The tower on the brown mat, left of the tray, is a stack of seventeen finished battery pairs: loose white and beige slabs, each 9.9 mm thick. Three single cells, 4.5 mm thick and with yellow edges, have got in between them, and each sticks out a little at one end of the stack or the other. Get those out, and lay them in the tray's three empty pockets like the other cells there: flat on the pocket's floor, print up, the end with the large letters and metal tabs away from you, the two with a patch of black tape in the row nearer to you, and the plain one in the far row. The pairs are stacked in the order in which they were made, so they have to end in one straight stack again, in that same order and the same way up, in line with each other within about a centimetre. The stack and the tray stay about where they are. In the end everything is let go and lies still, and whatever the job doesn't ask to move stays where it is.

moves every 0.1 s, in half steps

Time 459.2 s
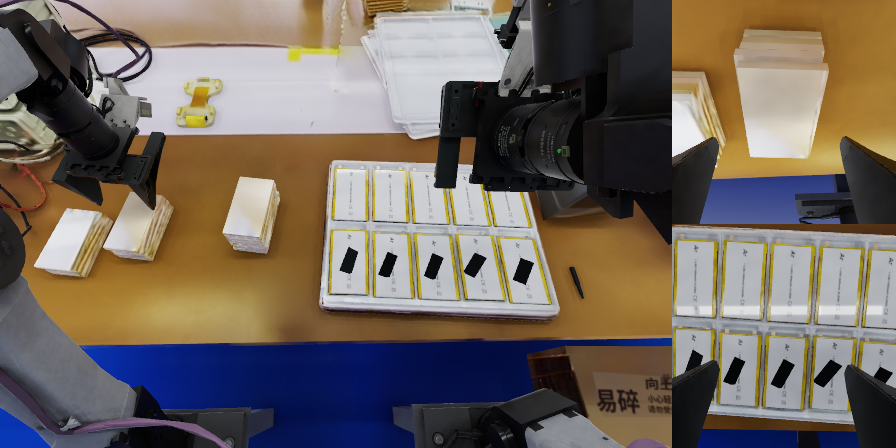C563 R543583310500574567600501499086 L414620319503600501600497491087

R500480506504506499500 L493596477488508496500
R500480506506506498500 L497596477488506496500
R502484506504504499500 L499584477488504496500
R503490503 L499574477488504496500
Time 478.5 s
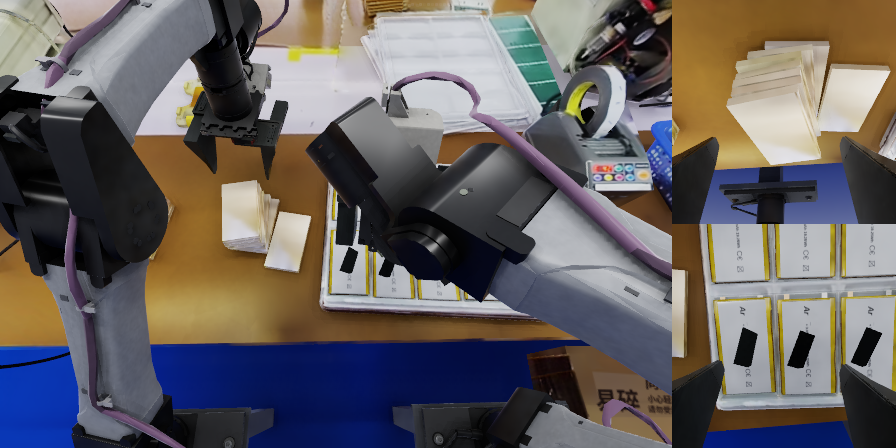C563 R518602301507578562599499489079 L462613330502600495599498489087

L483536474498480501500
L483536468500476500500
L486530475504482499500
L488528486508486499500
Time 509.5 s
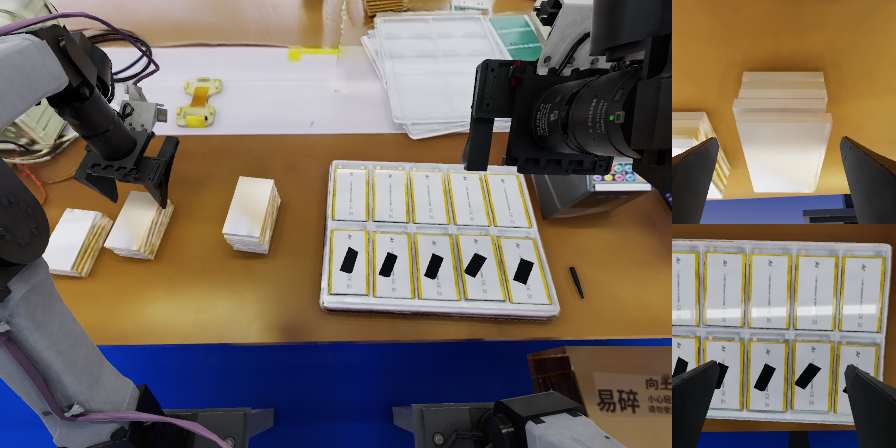C563 R551579313502574567600501496086 L414627324502600501599498488087

L496546446504500500500
L502548456490500496500
L504542473487500494500
L504546479487500494500
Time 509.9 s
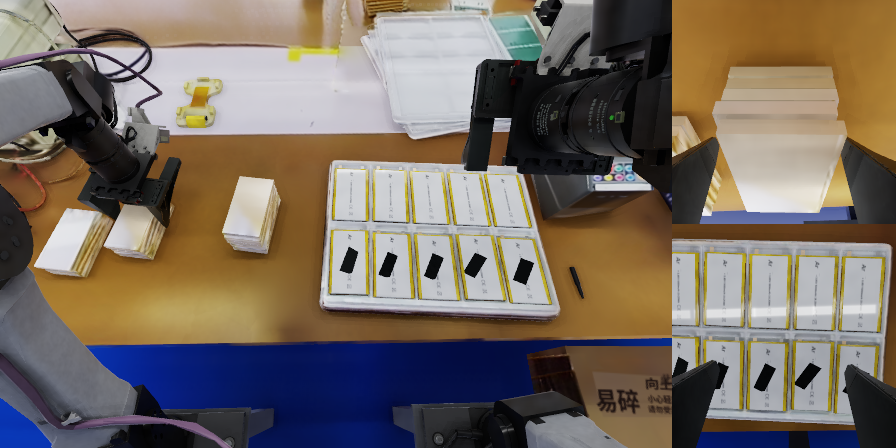C563 R551579313502574567600501496086 L414633318503600498599497488087

L503536481490500496500
L502522484495500498500
L502512488
L502510488
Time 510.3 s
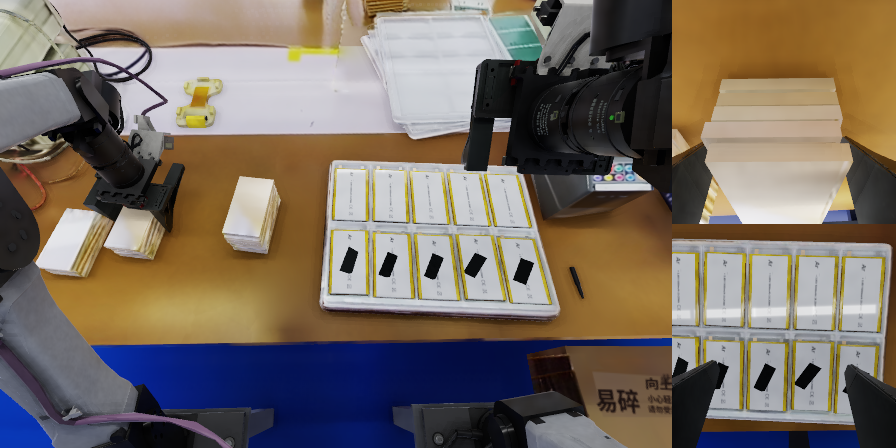C563 R551579313502574567600501496086 L414636318503600496599496487087

L501510487
L503510486
L502506488
L500500496
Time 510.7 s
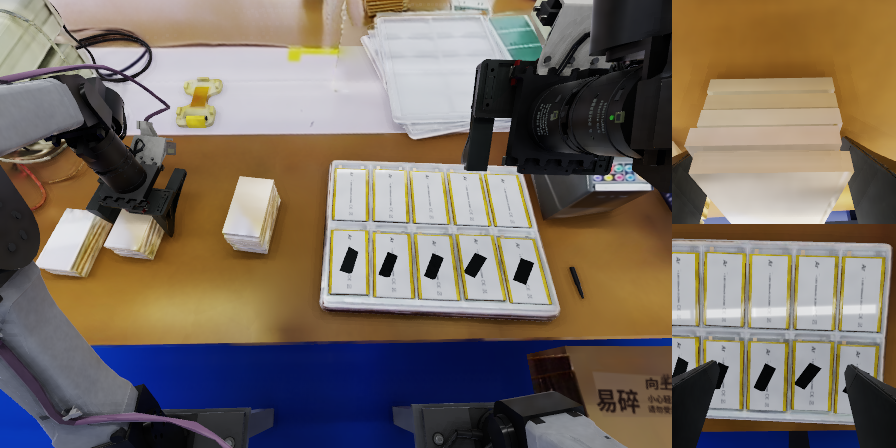C563 R551579313502574567600501496086 L414637316504600494599496487087

hold
L498496501
L500496500
L500496500
L501494502
L501494502
L501496502
L501494502
L501496502
L501496502
L501496502
L501496502
L501496502
hold
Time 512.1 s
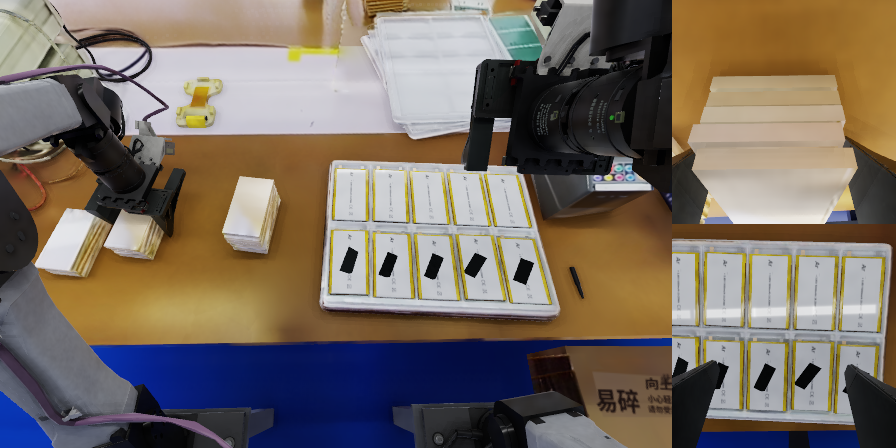C563 R551579313502574567600501496086 L414637316504600495599496488087

hold
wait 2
L500500500500500500460
L500500500500500500460
L500500500500500500476
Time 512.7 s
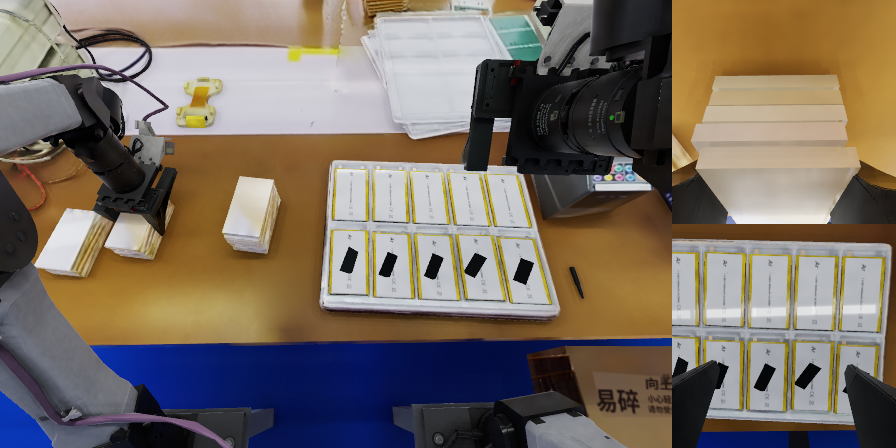C563 R551579313502574567600501496086 L414637316503600495599496488056

L500500500500500500490
L500500500500500500490
L500500500500500500490
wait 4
L499488503504500500490
L499476507507500501490
L498446512514500503490
L496418517519500503490
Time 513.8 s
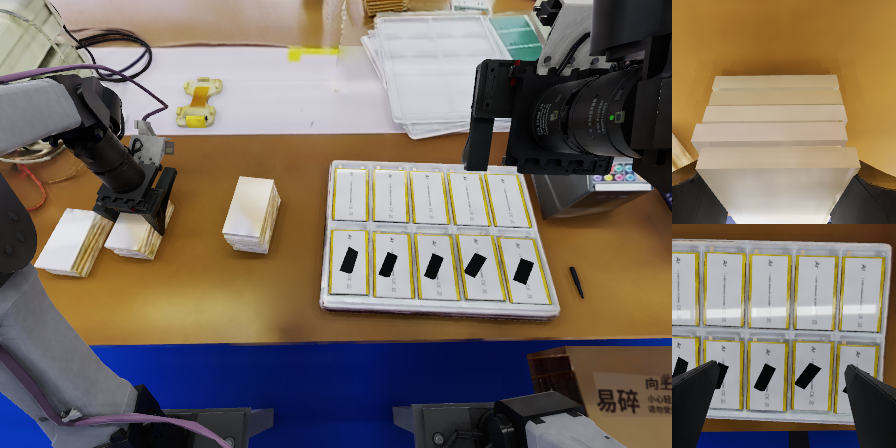C563 R551579313502574567600501496086 L414636316503600496599496488056

L495376519524500501490
L495344519523500497490
L504336533526500496490
L514342542532502498490
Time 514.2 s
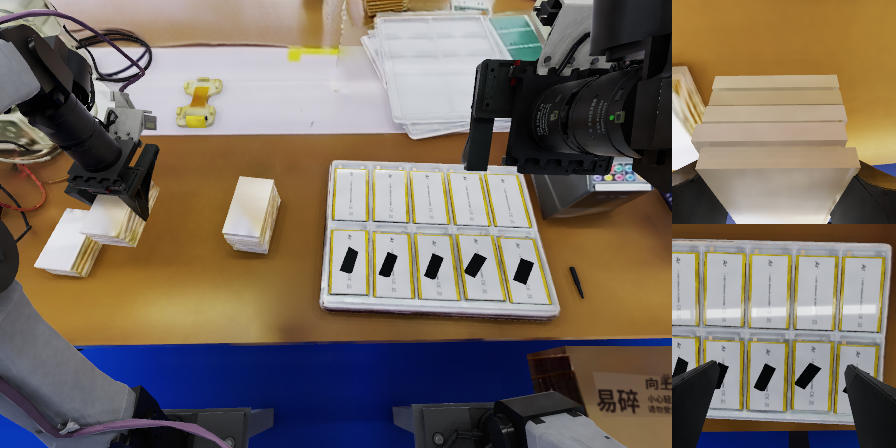C563 R551579313502574567600501496086 L415618316506600499599494488056

L555380534527502498490
L589414523521500498490
L628444518514500499490
L648458514512498497490
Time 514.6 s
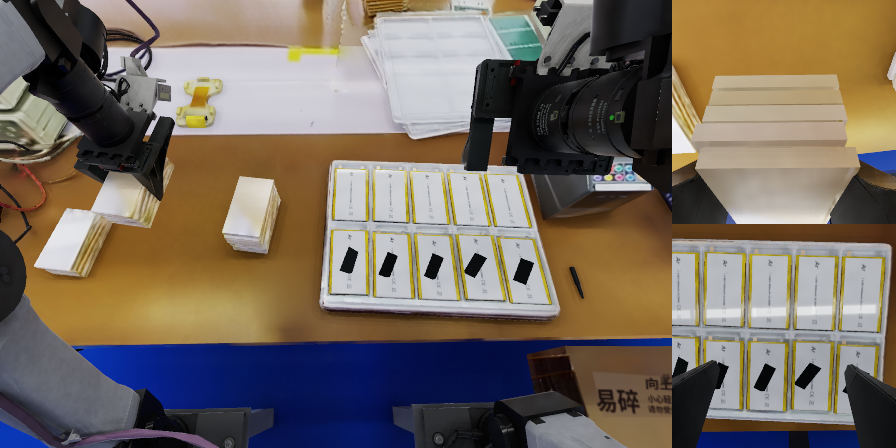C563 R551579313502574567600501496086 L429609319506600505598495483056

L650466505510492498490
L646474498508488499490
L634476496508486499490
L625476500508486499490
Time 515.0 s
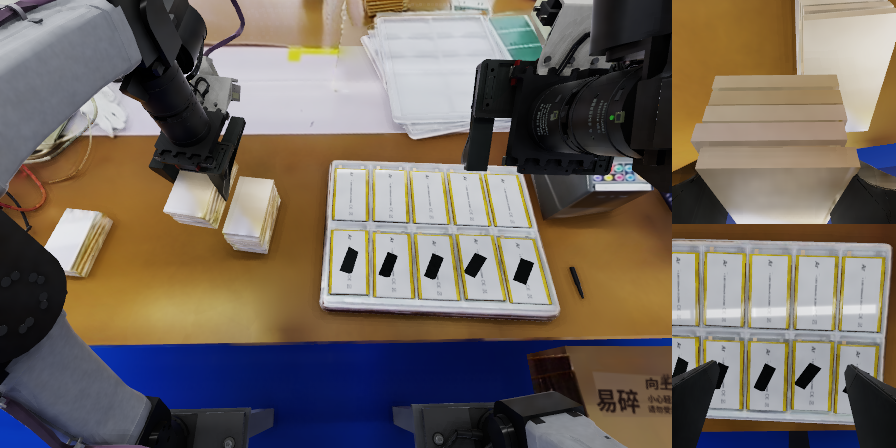C563 R551579313502574567600501496086 L454609317507600504598494482056

L592486504505486502490
L566496508503488503490
L532514515498488505490
L512530519491490506490
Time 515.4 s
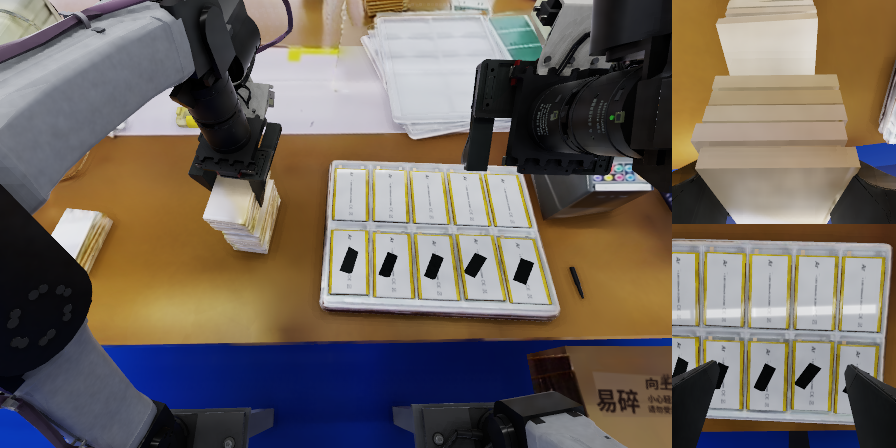C563 R551579313502574567600501496086 L465611316506600502599495485056

L502534521491492506490
L502528521493496505490
L504518520497496503490
L504516520497498503490
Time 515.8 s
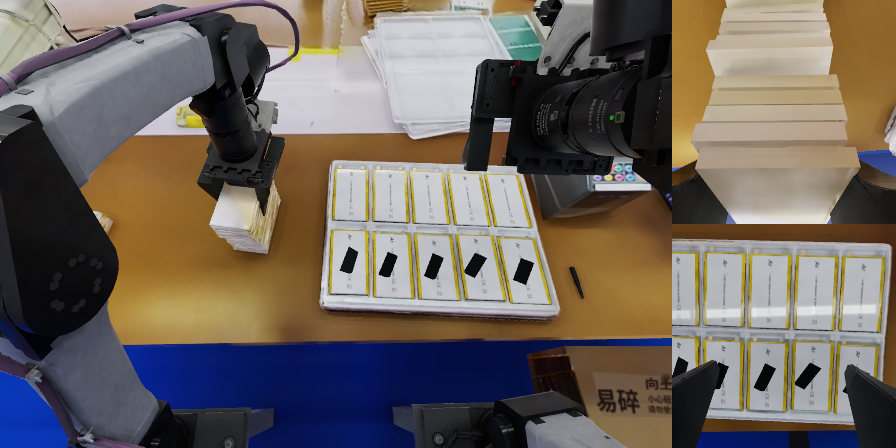C563 R551579313502574567600501496086 L465617315503600494599496487056

L502506521
L503498523
L502498521
L504498520
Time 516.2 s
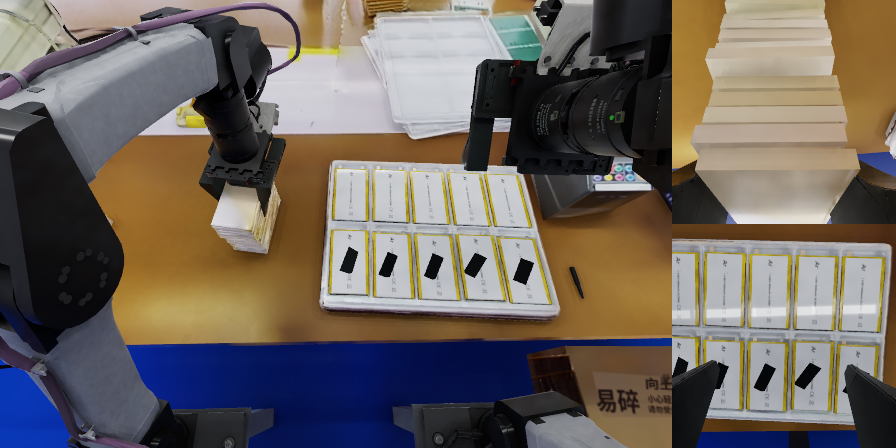C563 R551579313502574567600501496086 L465618316503600494599496487056

L504498520
L502498516
L500498511
L500498504
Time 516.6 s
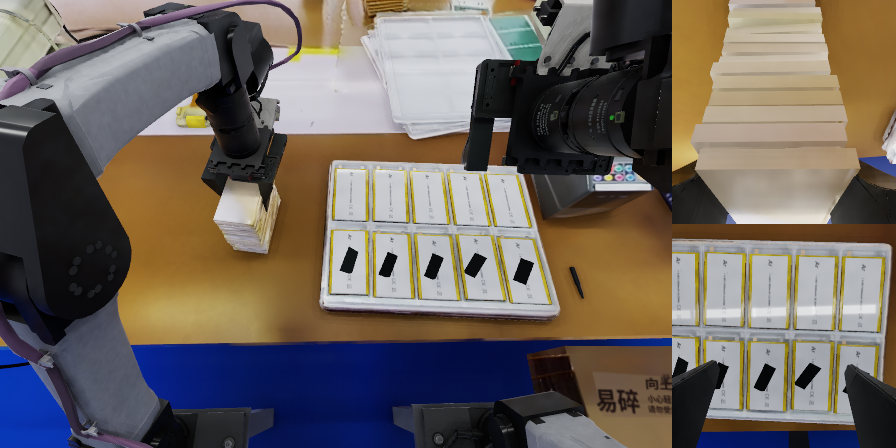C563 R551579313502574567600501496086 L465618318503600495599496487056

hold
hold
hold
L498500501500500500532
L500500500500500500532
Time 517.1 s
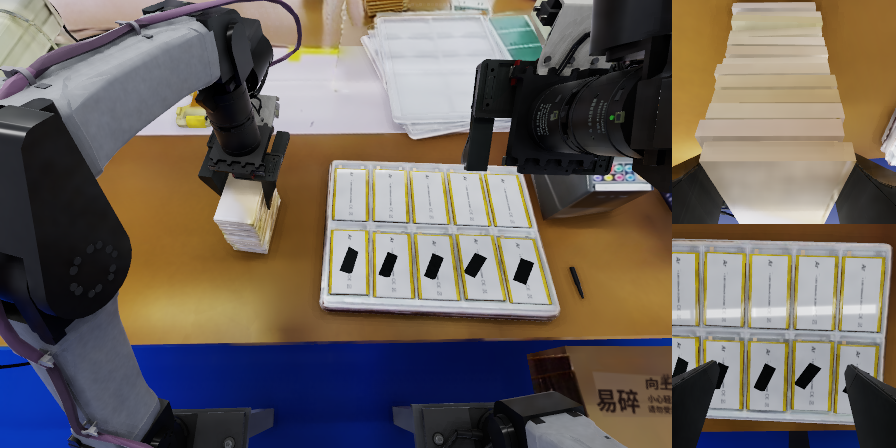C563 R551579313502574567600501496086 L465617319503600497599497487076

L499502496498500501522
L498508490
L499508492
L499508492
L499508492
L499508492
L499508492
L500492494502500499500
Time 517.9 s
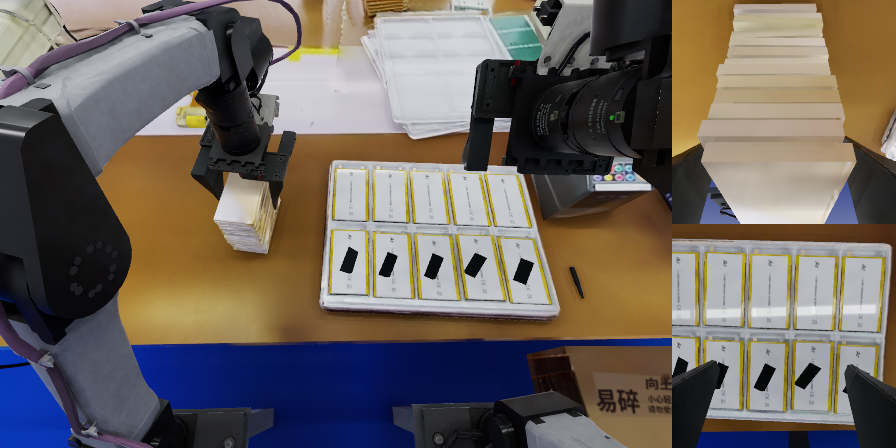C563 R551579313502574567600501496086 L465617319502600496599497487087

L501476497507500497500
L502438499512500497500
L500402500516500496500
L494386511520500496500
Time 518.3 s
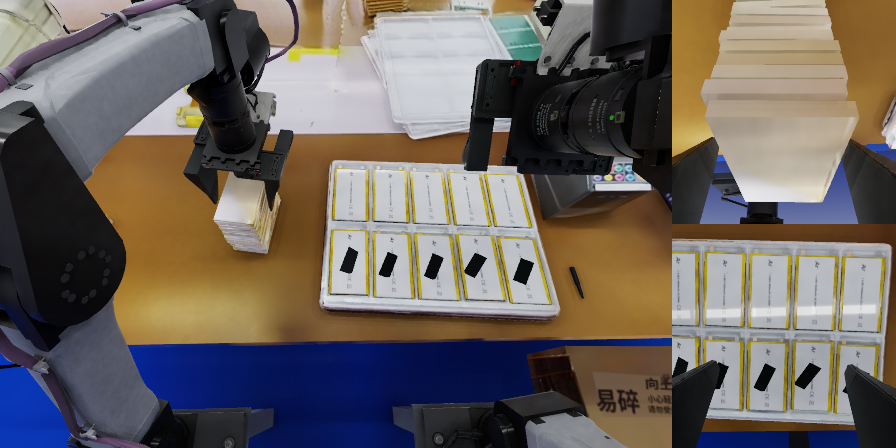C563 R551579313502574567600501496086 L464611317502600495599497488087

L486388523524498495500
L452422519518500497500
L418456516512500497500
L373478512506502500500
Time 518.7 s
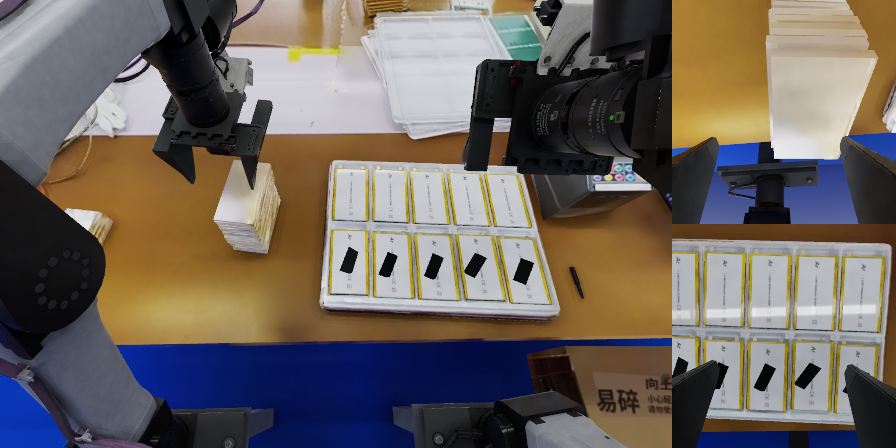C563 R551579313502574567600501496086 L456602319503600500600497491087

L348486507504506500500
L338502498502510499500
L338516494502512499500
L343530490499516498500
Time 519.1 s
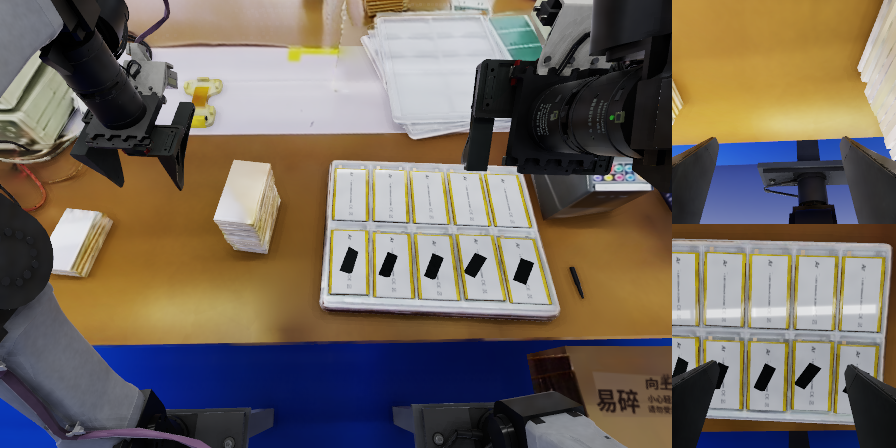C563 R551579313502574567600501496086 L429604318503600499600497495087

L345538495497516499500
L345550495495516498500
L345562500493516499500
L358560507497516499500
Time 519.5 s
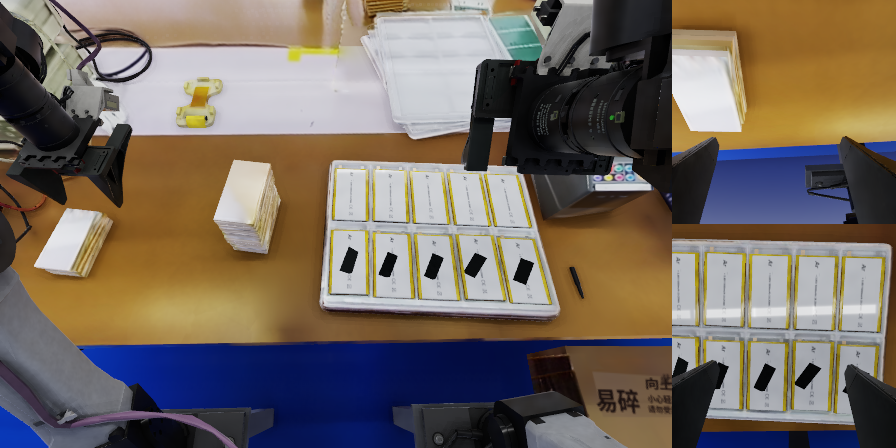C563 R551579313502574567600501496086 L403612315505600494600495495087

L375554511503516501500
L413542513504514500500
L441534513503514501500
L467518515503512501500
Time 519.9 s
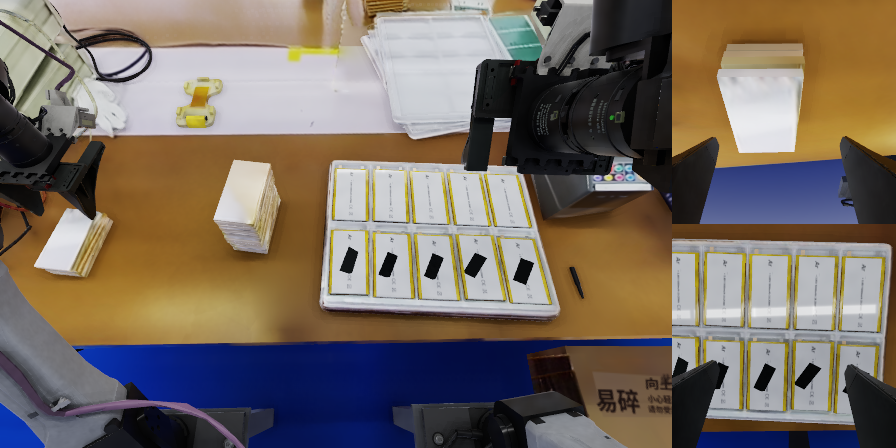C563 R551579313502574567600501496086 L390620315506600493599494491087

L479506517505508502500
L484500515505506502500
L484500515505504502500
L486500514505504502500
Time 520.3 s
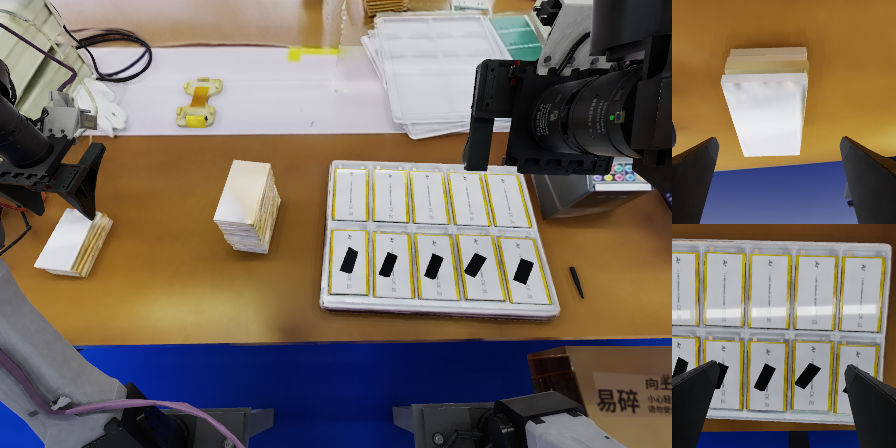C563 R551579313502574567600501496086 L390620316505600493599494489087

L486500514505502502500
L488502509
L493502505
L497502503
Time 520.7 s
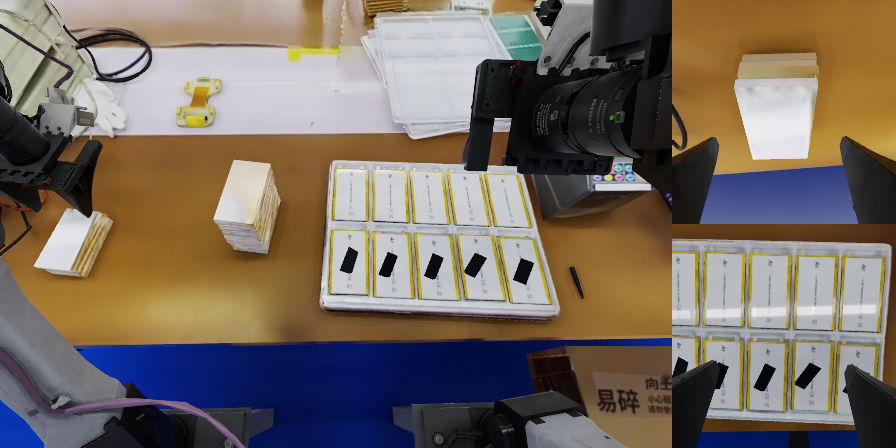C563 R551579313502574567600501496086 L388620317504600495599495488087

hold
hold
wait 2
L497510493505500502500
L493520483509500505500
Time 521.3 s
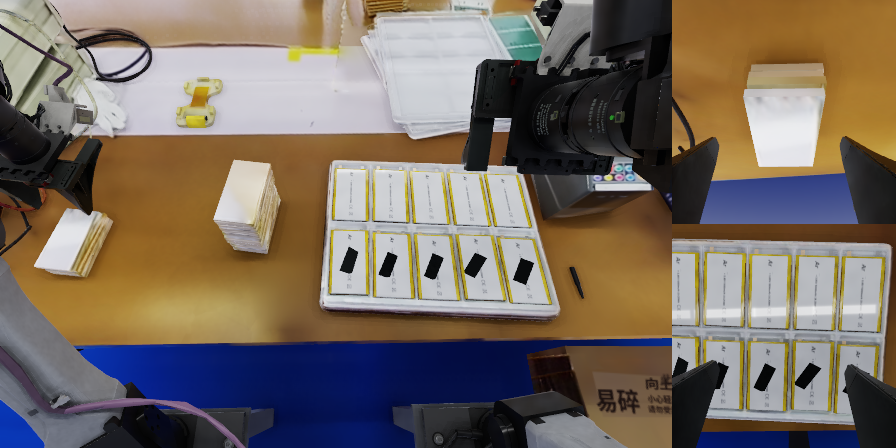C563 R551579313502574567600501496086 L387623318503600498599497488087

L496544457506498504500
L497544443509498505500
L502538452503498501500
L512532461492500497500
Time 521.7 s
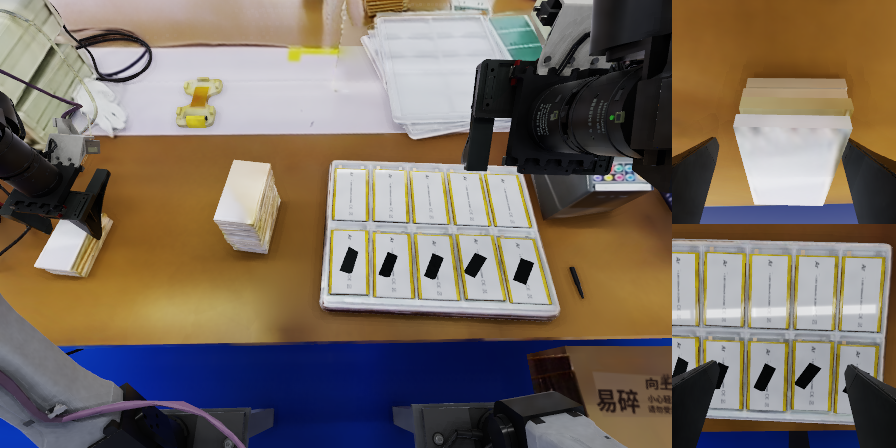C563 R551579313502574567600501496086 L385633312502600500599498490087

L514526475491502495500
L513528480491502493500
L514526481491500493500
L514522481491500495500
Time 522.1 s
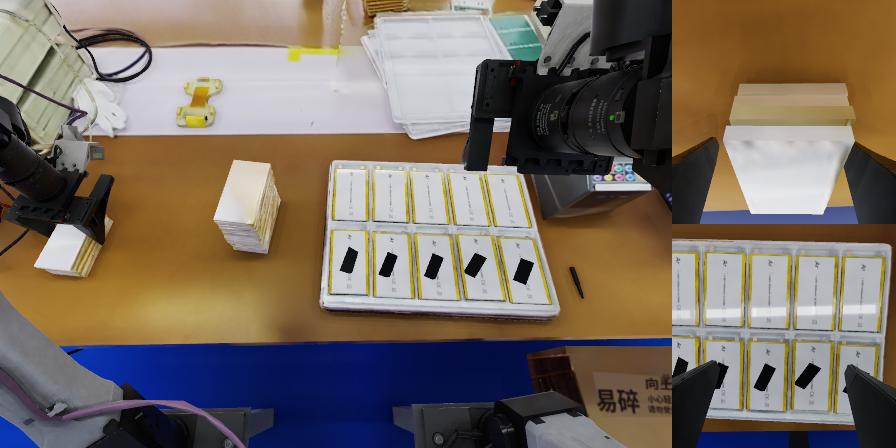C563 R551579313502574567600501496086 L386636311503600498599497489087

L513514484494500496500
L511510485494500496500
L511510485494500496500
L511510485494500496500
L511508485495500498500
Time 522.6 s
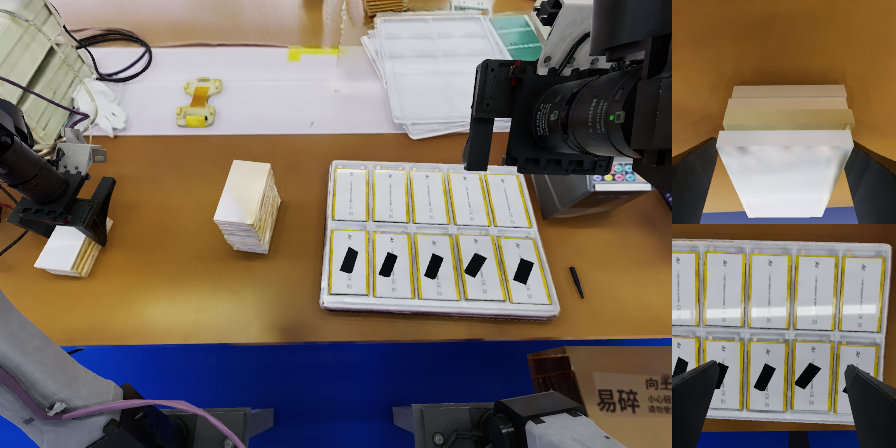C563 R551579313502574567600501496086 L386636310504600496599496489087

L509506490
L504502494
hold
L501496502
L501496502
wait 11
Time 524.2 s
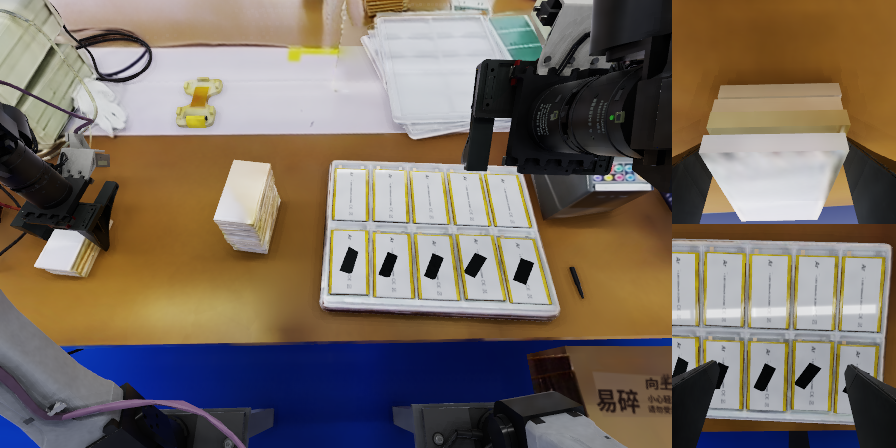C563 R551579313502574567600501496086 L387637309505600495599495490087

L500498500502500499460
L500496500502500499460
L499496503500500500476
L499496503500500500490
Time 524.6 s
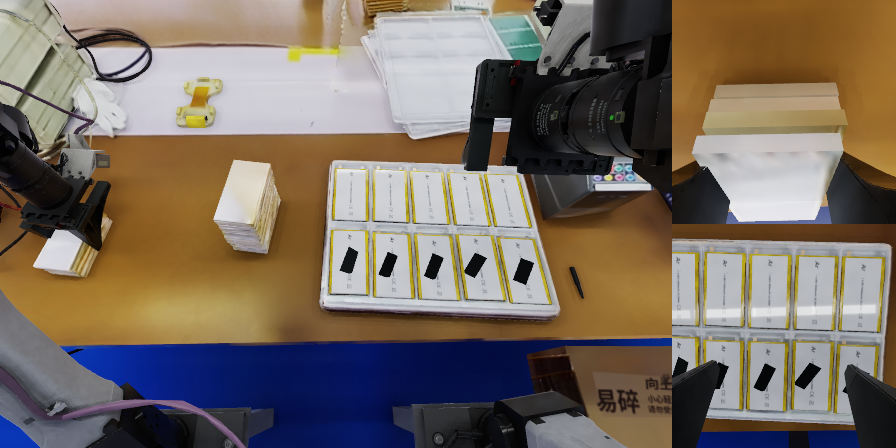C563 R551579313502574567600501496086 L387637309505600495599495490056

L497496503501500502490
L497496503503500501490
L497496503
L499496503
L499496503
L499496503
L496484506505500502490
L495472509509500505490
L501442514514502507490
L507412523519502510490
L528374527521502509490
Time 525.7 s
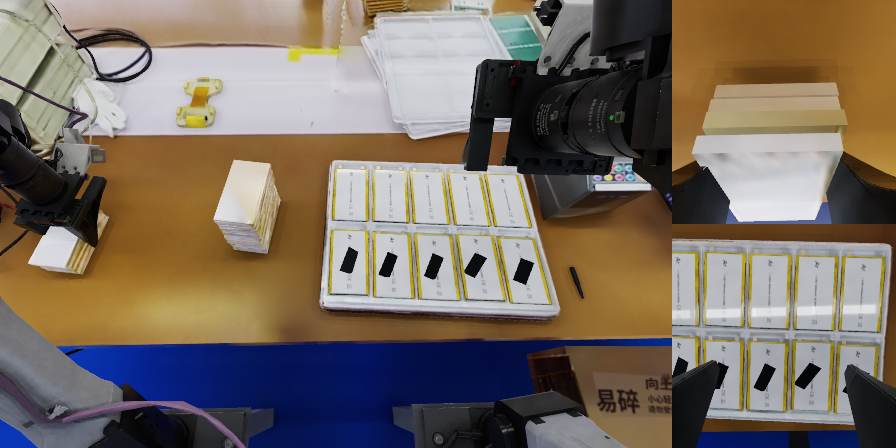C563 R551579313502575567600501496086 L388633309503600497599496489056

L551352531519502503490
L569340543520502501490
L575338552523502499490
L585346546523500497490
